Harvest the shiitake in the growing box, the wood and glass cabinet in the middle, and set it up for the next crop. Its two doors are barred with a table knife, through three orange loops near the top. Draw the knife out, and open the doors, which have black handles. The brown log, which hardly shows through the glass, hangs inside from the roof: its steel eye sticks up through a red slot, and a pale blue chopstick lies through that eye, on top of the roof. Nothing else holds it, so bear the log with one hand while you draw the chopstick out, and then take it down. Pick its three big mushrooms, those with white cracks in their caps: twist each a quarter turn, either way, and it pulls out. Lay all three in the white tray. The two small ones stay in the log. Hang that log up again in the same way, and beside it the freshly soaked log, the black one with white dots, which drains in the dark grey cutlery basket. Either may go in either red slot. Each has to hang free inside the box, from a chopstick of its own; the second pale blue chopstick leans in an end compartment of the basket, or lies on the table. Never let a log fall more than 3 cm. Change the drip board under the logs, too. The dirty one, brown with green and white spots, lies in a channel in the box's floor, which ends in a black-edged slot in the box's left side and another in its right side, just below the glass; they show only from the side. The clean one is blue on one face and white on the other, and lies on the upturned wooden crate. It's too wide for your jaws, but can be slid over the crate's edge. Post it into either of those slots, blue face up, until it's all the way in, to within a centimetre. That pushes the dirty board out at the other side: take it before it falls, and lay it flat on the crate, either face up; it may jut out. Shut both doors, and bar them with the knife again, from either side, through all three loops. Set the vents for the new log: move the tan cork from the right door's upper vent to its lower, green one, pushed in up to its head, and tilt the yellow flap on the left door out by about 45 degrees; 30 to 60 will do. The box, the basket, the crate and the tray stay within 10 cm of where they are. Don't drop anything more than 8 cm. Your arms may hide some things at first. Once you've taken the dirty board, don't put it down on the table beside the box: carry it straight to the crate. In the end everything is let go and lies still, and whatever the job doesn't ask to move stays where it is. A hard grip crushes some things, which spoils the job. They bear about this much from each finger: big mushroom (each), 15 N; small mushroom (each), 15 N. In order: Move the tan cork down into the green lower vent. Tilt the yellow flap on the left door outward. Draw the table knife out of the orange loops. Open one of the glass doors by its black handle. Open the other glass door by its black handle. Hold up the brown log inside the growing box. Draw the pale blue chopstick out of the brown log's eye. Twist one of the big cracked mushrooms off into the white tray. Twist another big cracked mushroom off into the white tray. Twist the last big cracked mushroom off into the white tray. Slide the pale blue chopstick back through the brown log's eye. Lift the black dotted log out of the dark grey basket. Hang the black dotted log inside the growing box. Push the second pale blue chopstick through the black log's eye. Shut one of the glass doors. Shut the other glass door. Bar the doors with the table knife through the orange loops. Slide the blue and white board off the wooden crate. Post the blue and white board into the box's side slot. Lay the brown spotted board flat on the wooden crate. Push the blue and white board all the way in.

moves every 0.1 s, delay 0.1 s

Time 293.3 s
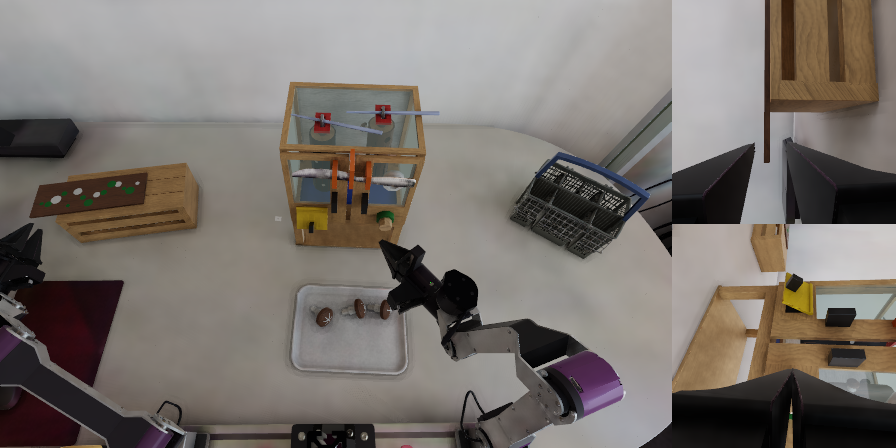C558 R522665342439505579498400504000 L323682361513500599500600500029

R464512503499501498500
R464513506
R465515508499501499500
R466514511
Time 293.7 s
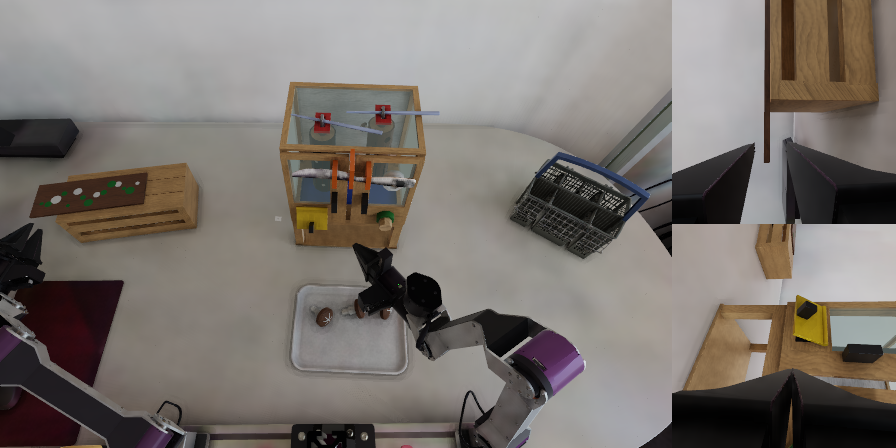C558 R509670343440507580496400506000 L323682361513500599500600500029

R467512512500501499500
R471512511
R483507507
R488504510
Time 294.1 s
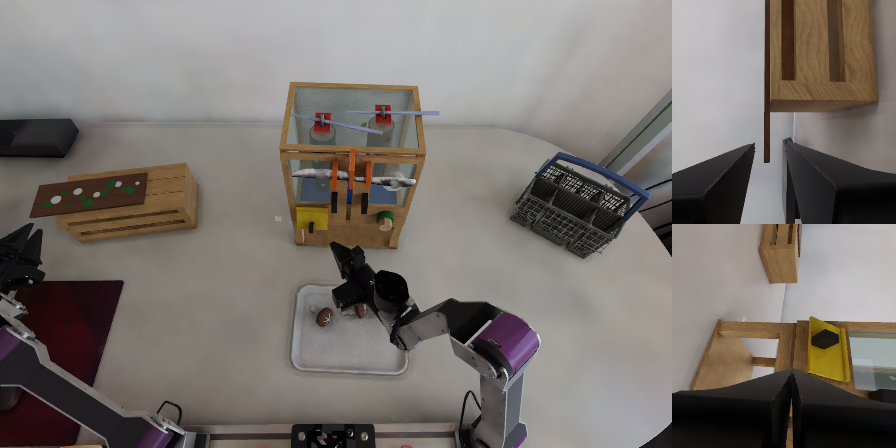C558 R497674346441508580495400506000 L323682361513500599500600500029

R490502513499501500500
R490502514
R494500509
R496500508
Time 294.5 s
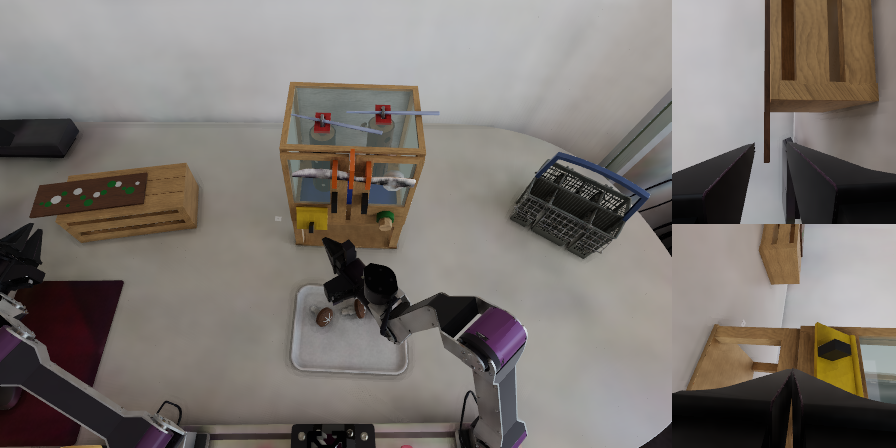C558 R493675350441509580494400507000 L323682361513500599500600500029

R496500508
R496500508
R496500508
R496501508
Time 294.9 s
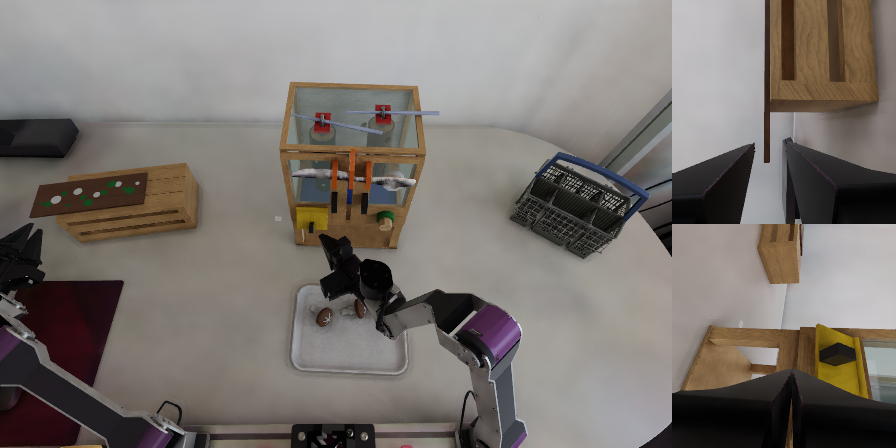C558 R492675352441509580494400507000 L323682361513500599500600500029

R496501508
R497501506
R498500504
R500500502
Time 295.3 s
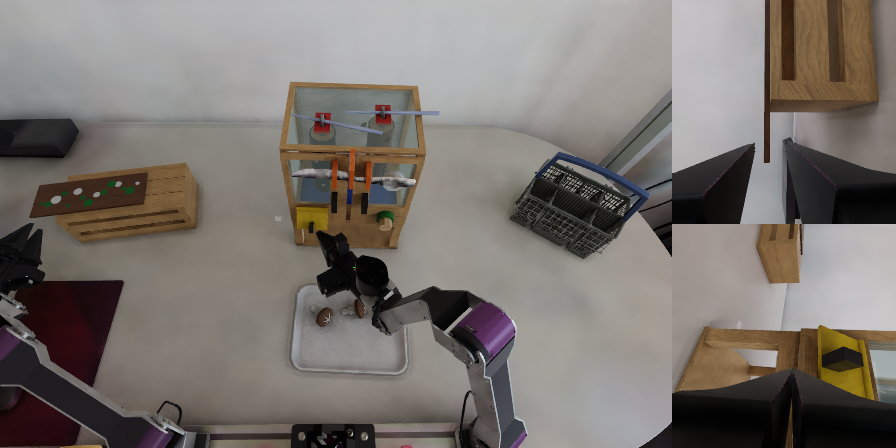C558 R490676354441509580494400507000 L323682361513500599500600500029

hold
hold
R500497501
R500495501
R500493501
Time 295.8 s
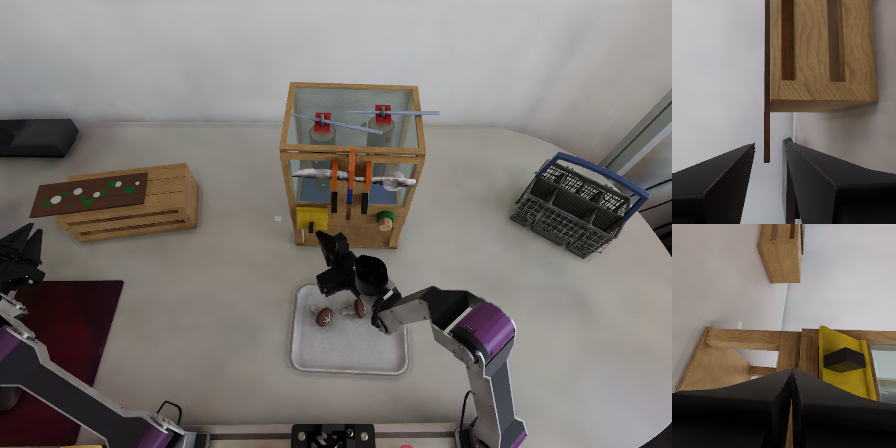C558 R490676354441510580494401508000 L323682361513500599500600500029

R501491501
R501491500
R500492498
R500493497
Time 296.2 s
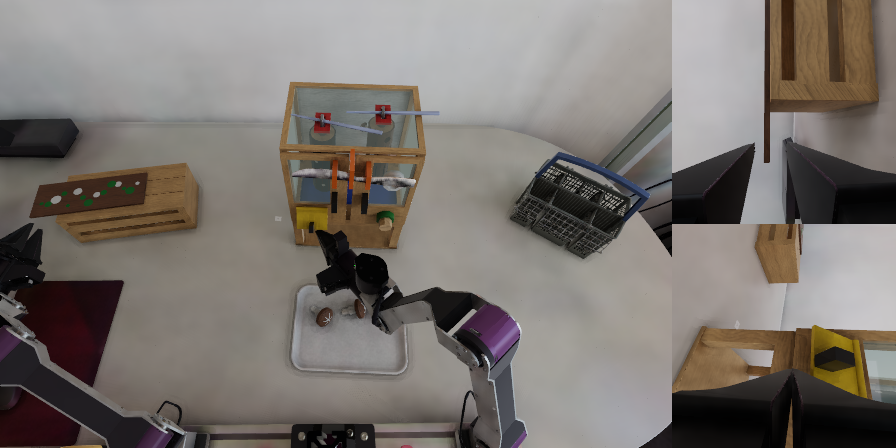C558 R490674354441510580494400508000 L323682361513500599500600500029

R500493497
R500494496
R501494496
R501495497
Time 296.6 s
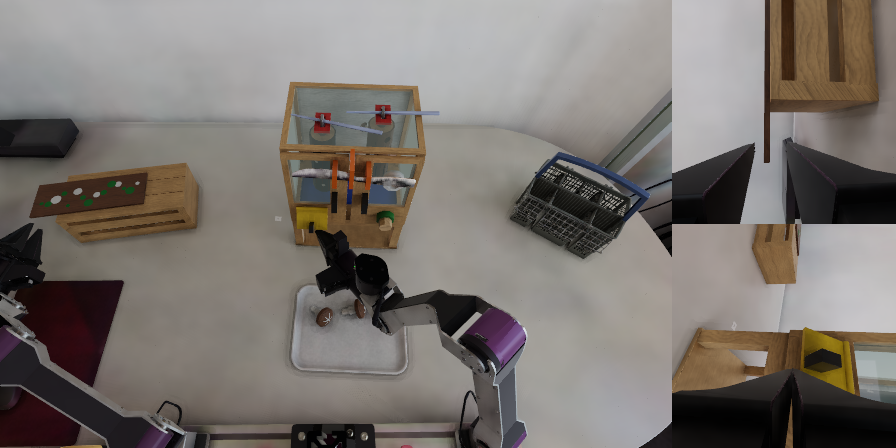C558 R490672353441510580494400508000 L323682361513500599500600500029

R501497499
R501500499
R500503499
R502503496
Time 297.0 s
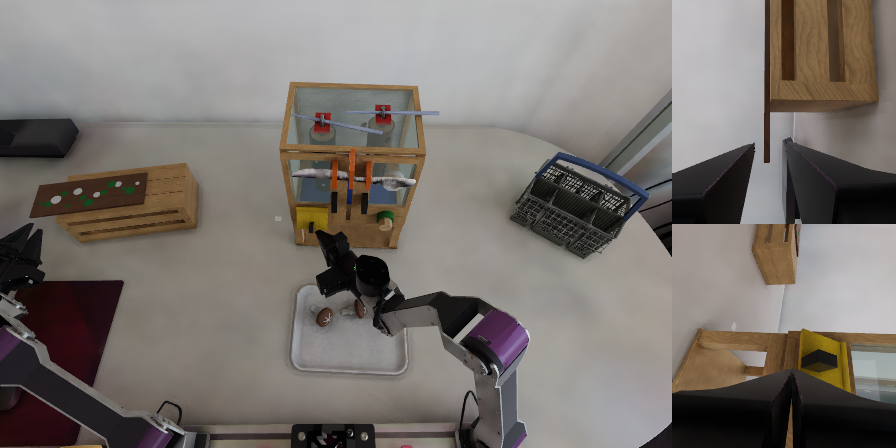C558 R490672352441509580494400507000 L323682361513500599500600500029

R504503494
R505502494
R504500495
R504498495
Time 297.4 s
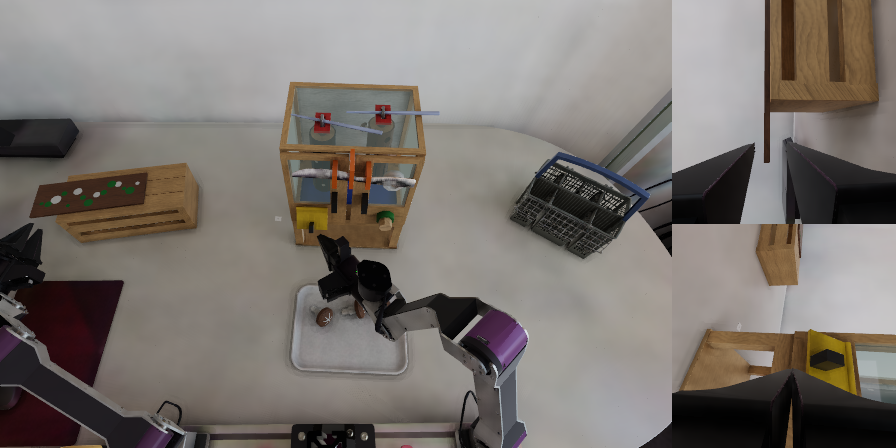C558 R491674350441510580494401508000 L323682361513500599500600500029

R504497494
R505497494
R505497494
R503497497
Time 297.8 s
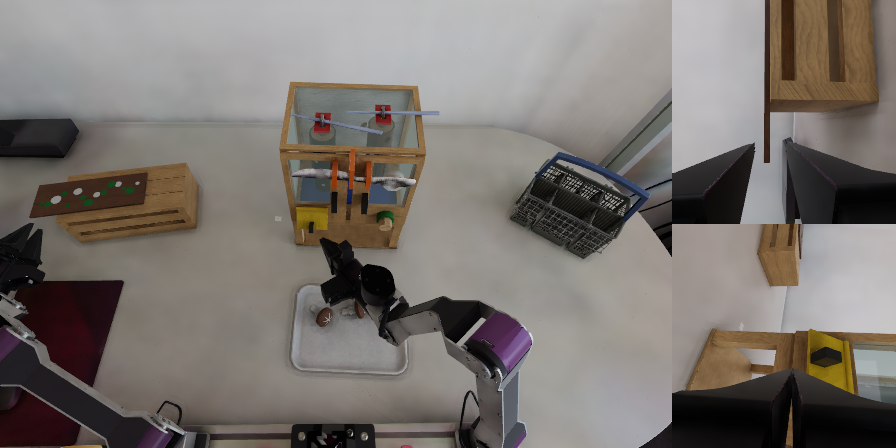C558 R493674348441510580494401508000 L323682361513500599500600500029

R501497499
R501498500
R501498500
R501498500
R501498500
R501498500
hold
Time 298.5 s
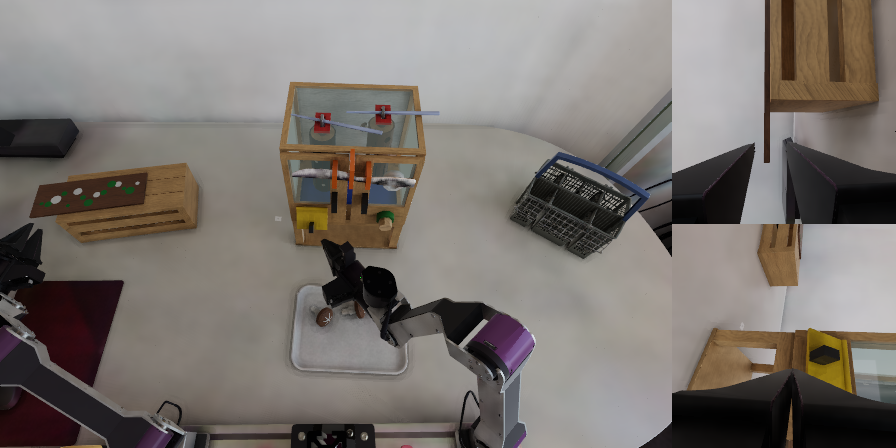C558 R493673348441510580494400508000 L323682361513500599500600500029

hold
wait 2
R509493490500500500535
R518487480500500500535
R520486479501500500524
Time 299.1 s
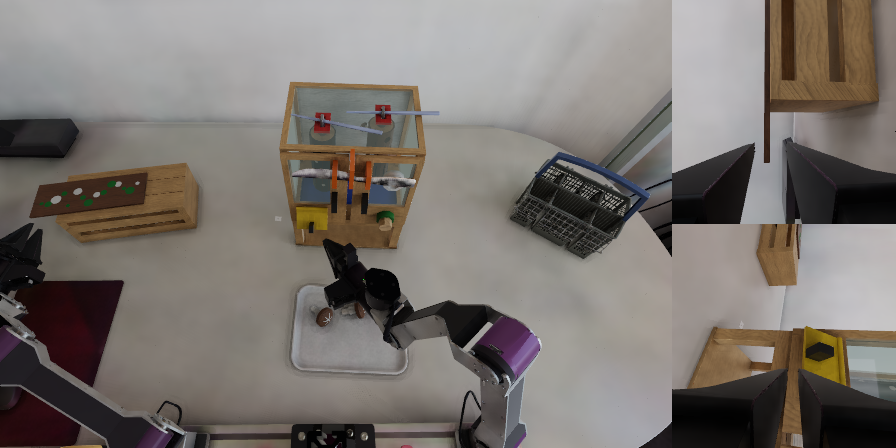C558 R495672345442509581495400508020 L323682361513500599500600500029

R525480481500500500505
R531475481
R535466482
R535464483
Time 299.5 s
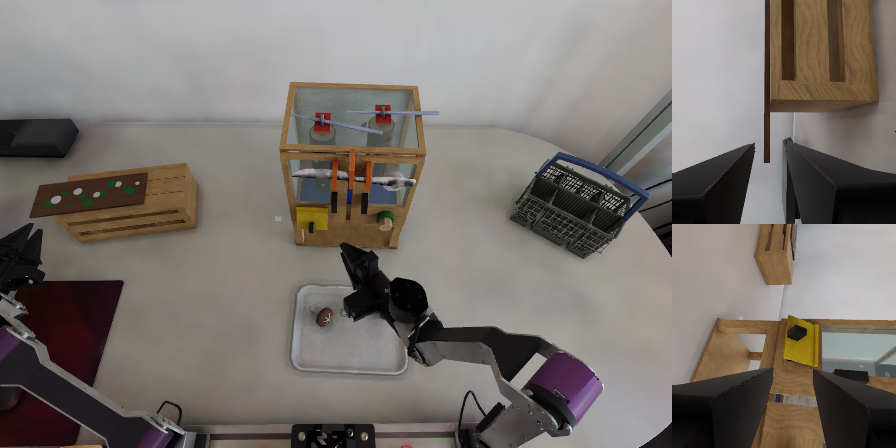C558 R505664338442510581494401508034 L323682361513500599500600500029

R522476490
R509488496
R501501499
R500503499
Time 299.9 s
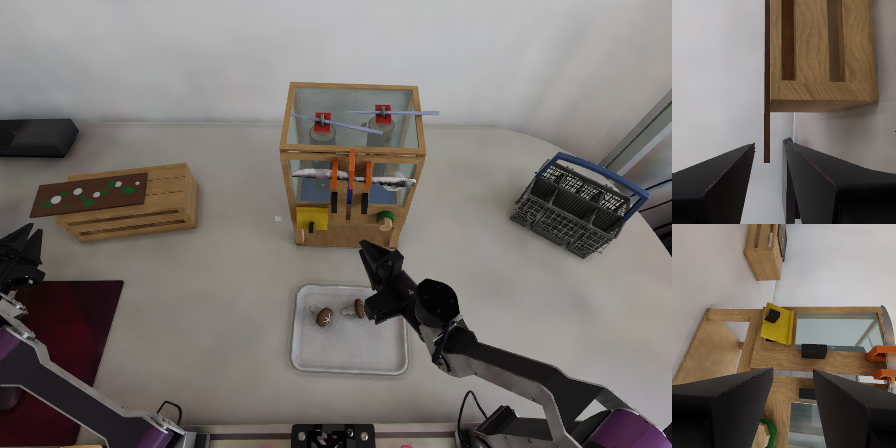C558 R513656335442508581496400507034 L323682361513500599500600500029

R499502499
R499503499
R500502500
R500502500
R499502500
R499502500
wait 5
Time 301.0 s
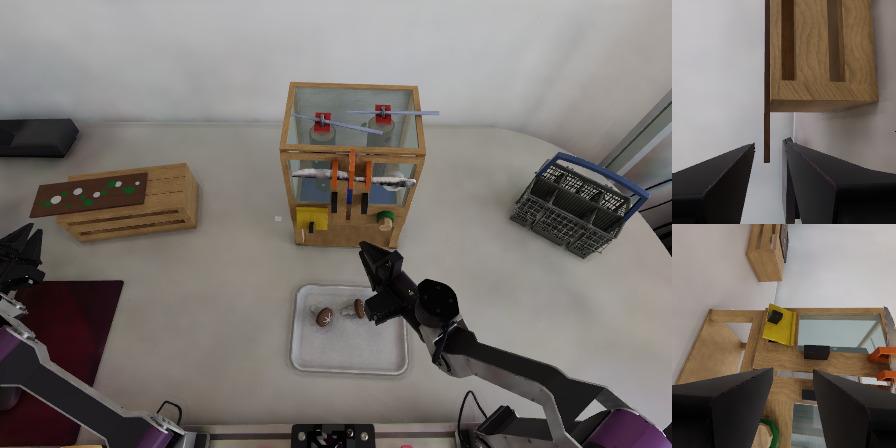C558 R513656334442509581495400507034 L323682361513500599500600500029

hold
hold
hold
hold
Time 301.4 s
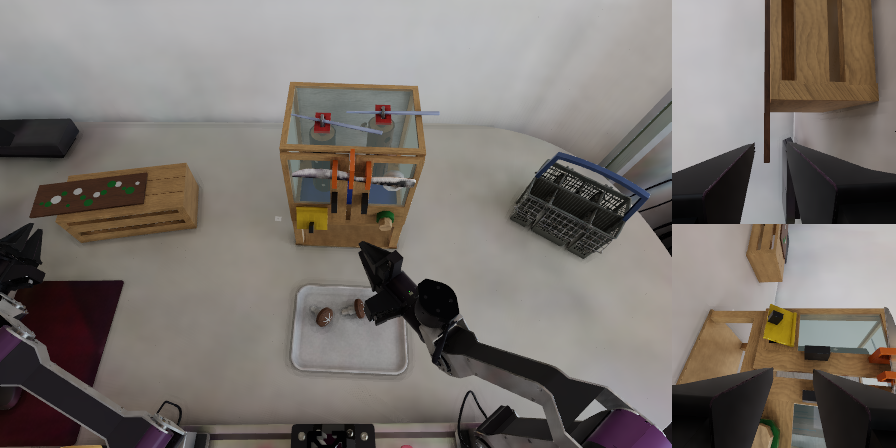C558 R513656334442509581495400508034 L323682361513500599500600500029

hold
hold
hold
hold
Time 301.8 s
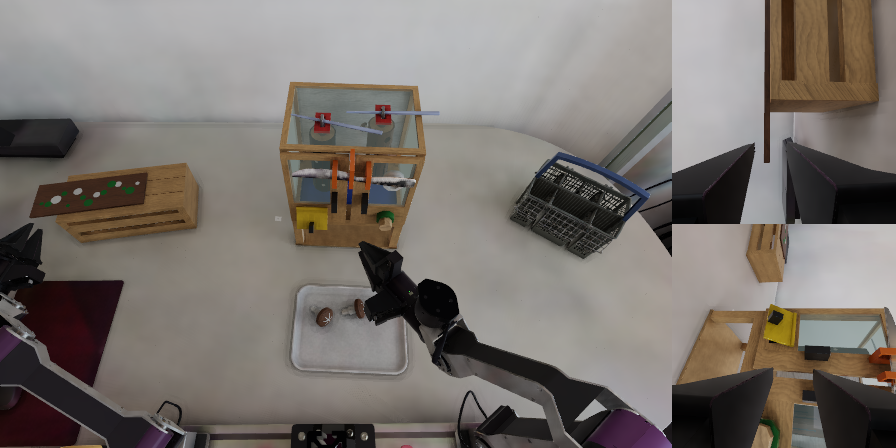C558 R513656334442509581495400508034 L323682361513500599500600500029

hold
hold
hold
hold
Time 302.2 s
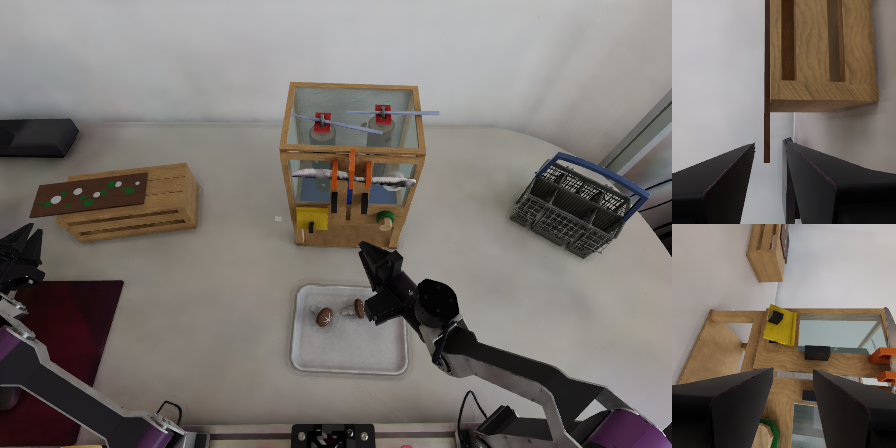C558 R513656334442509581495400507034 L323682361513500599500600500029

done
